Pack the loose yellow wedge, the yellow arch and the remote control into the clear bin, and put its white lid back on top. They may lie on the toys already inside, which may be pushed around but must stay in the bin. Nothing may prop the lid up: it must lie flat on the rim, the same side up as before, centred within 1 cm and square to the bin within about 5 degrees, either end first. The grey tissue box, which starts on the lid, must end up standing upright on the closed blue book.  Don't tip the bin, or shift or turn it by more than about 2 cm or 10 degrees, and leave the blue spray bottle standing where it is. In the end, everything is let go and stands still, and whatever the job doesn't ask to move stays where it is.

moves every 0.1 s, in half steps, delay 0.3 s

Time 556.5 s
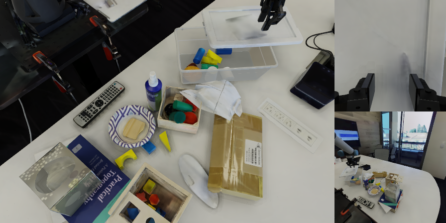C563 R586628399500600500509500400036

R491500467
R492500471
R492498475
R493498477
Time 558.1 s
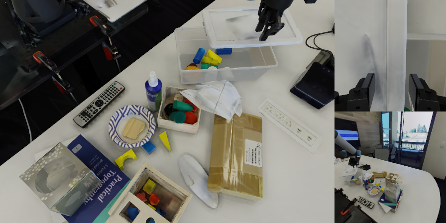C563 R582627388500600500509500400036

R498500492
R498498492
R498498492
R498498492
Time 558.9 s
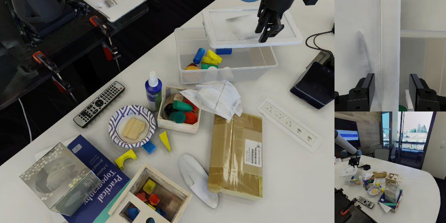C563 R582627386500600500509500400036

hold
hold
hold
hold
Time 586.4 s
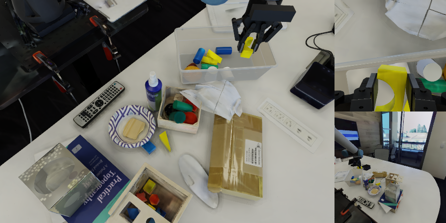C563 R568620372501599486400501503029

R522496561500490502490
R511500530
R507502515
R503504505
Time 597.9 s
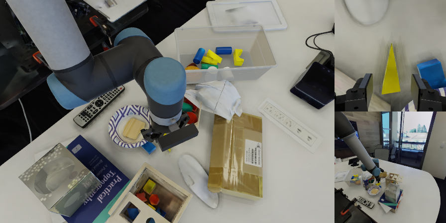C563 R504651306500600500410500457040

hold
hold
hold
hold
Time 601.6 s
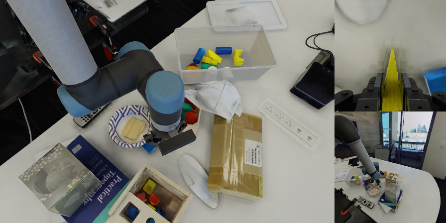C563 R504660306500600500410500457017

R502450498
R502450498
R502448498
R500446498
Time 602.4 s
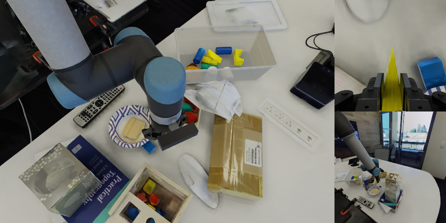C563 R504649306500600500410500457017

R500448498
R500448498
R500448498
R500446498
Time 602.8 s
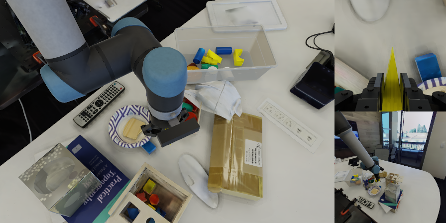C563 R503643306500600500410500456017

R500444498
R500444498
R502448498
R502460498
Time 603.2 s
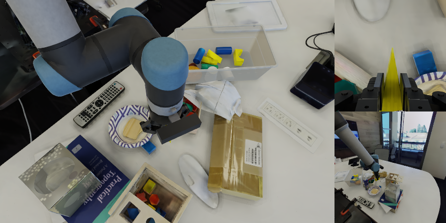C563 R503638306500600500410500456017

R502470498
R503480495
R503486495
R503488495
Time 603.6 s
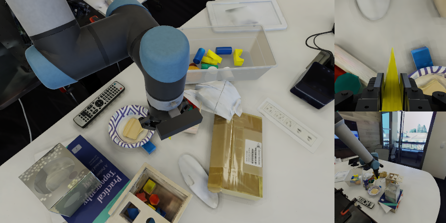C563 R503633307500600500410500456017

R503490495
R503490495
R501494496
R502496498
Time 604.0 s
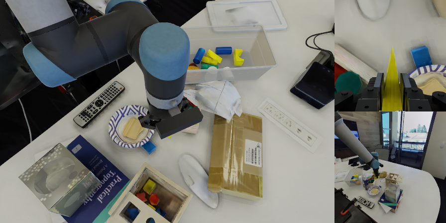C563 R503632307500600500410500456017

hold
hold
R518500508
R570494532500498500490
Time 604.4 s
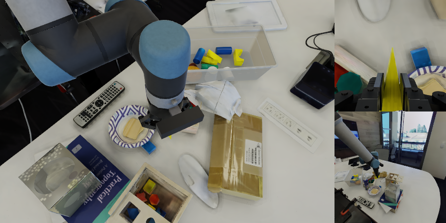C563 R504631306500600500410500456017

R643484573500494500490
R723474631500488500490
R697478621502490502490
R737472675502486502490
R677480641502490502490
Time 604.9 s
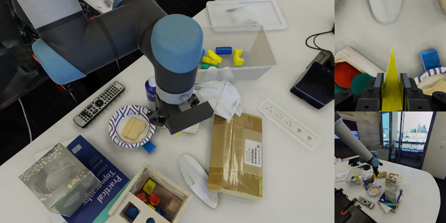C563 R514629311501600499410500455017

R710472700500486502490
R658480660500490502490
R685472717500488502490
R636482673500490502490
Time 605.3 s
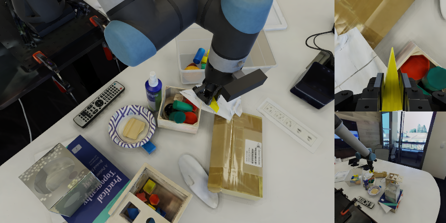C563 R540625328500600500413500451017

R648476715500490500490
R638474728500490500490
R604482684502492500490
R581486656502492502490
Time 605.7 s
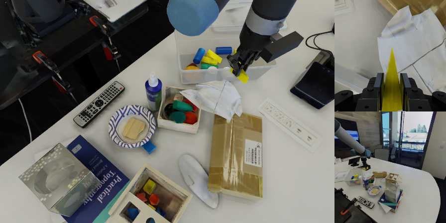C563 R561621351500600499415500447017

R547496602
R526502562
R512506534
R504508518
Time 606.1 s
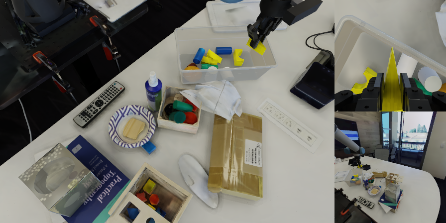C563 R573618372501600500417500444017

R502508510
R499508506
R498508502
R498504500
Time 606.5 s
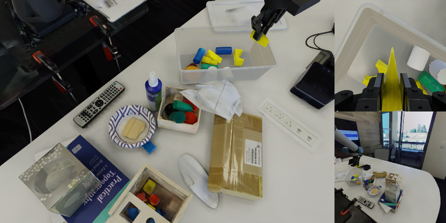C563 R575618376500600500417500444017

hold
hold
hold
hold
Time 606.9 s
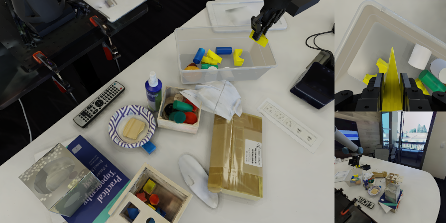C563 R575619377500600500418500443017

R503524497498498498490
R509584496496492499490
R516660497492484500490
R513726501488476501490
R506756507486474501490
R500704508490478500490
R494664510492482500490
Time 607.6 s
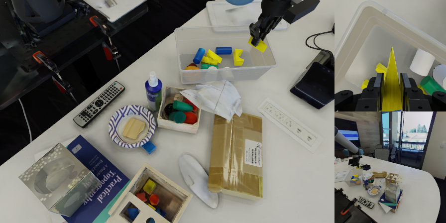C563 R577630376500600498420499440017

R493604508494488499490
R493562506496492501490
R495534503
R497518503
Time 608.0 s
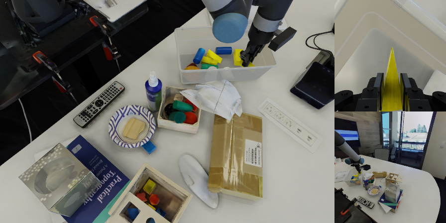C563 R577654377501600494425496433017

R498510502
R498506502
hold
hold
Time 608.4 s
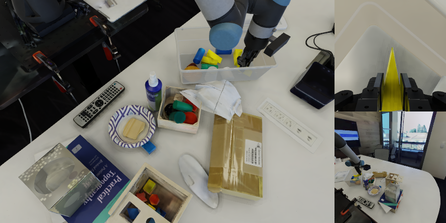C563 R576658377500600493427496432017

hold
R502498500500502500514
R502498500500502500511
R502498500500502500511
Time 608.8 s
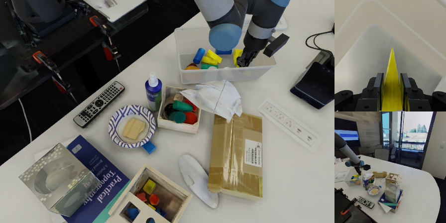C563 R576659378500600493427495432017

R500498500500500500511
R500498500500500500511
hold
hold
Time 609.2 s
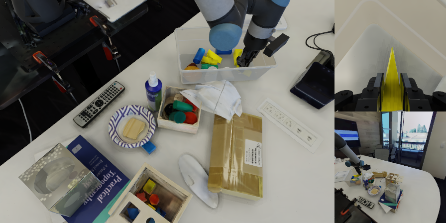C563 R576659378500600493427495432030

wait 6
R500486500
R500474500
R500464500
R500458500
R500464500
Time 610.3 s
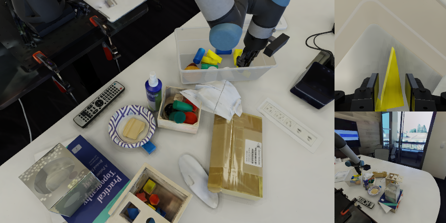C563 R576658378500600493427495432028

R498468500500500500540
R498472500500500500540
R498480500500500500540
R498488500500500500540
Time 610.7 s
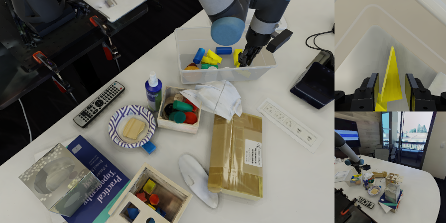C563 R577653377500600493427495432028

R498494500500500500531
R498498500500500500518
R498498500500500500505
hold
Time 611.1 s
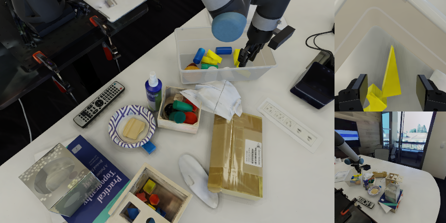C563 R577651377500600493427495432063

hold
R496492501502496500500
R495466505502486502500
R490432510505470503500
R483394514507452503500
R476364520509438504500
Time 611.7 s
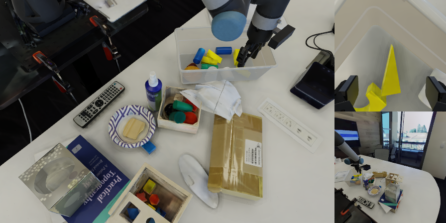C563 R576650378501600493427496431068

R468346523509430504500
R462344525509428502500
R462360525509434502500
R467390519506448501500
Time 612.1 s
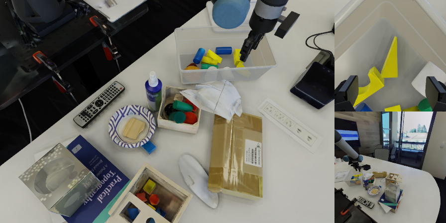C563 R574637380500600496443497418068

R476426511506466501500
R485458505504480501500
R492478500502490502500
R496490499
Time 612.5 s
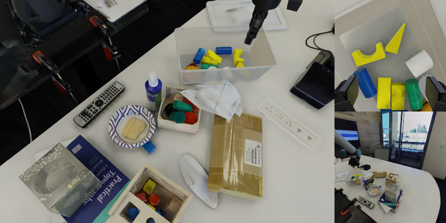C563 R570621383500600499466499406068

R497496497
hold
R501500496
hold
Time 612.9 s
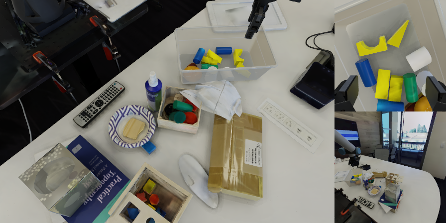C563 R569619384500600500471500404068

hold
hold
hold
hold
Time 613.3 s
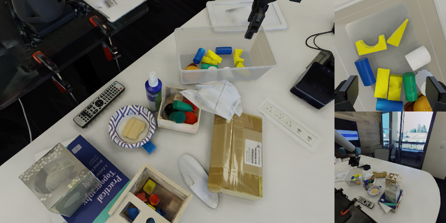C563 R569618383500600500471500404068

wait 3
R498502498
R492500490500498500500
R482496475500494500500
R468492458500490500500
R454486439500486500500
R437482420500480500500
R422478405500476500500
R406476392500472500500
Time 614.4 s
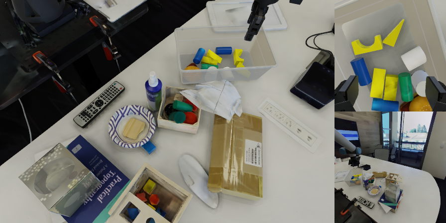C563 R567618380499600500473500404068

R392472382500468500500
R377472378500464500500
R362472375500462500500
R348472376500460500500
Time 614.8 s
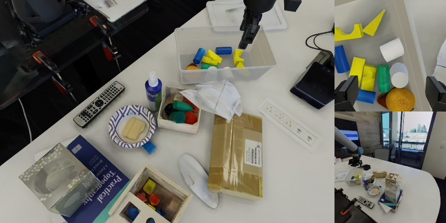C563 R558616368499600500483500401068

R334472379500458502500
R323474385500454502500
R315476393500452502500
R307480403500452502500
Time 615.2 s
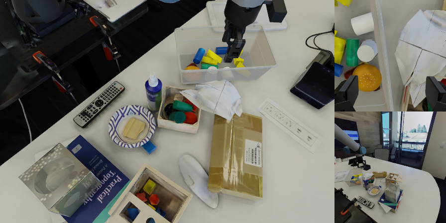C563 R541613352499600500499500400068

R301482415500450500500
R298486430500450500500
R297490444500450500500
R300494458502450502500
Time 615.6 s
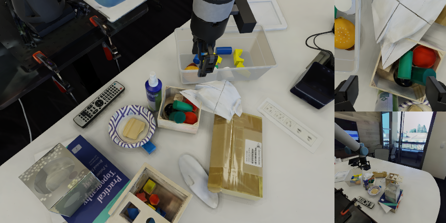C563 R519610339498600500518501402068

R303498472502450502500
R310502484502450502500
R319504497502452502500
R328508509502454500500
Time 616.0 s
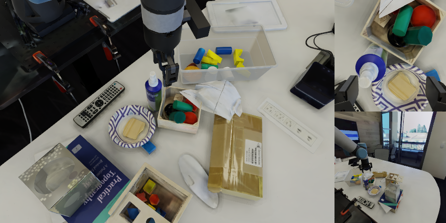C563 R495609332498600501538501408068

R340510519502456500500
R352512526502458500500
R368514531502460500500
R381514536502462500500
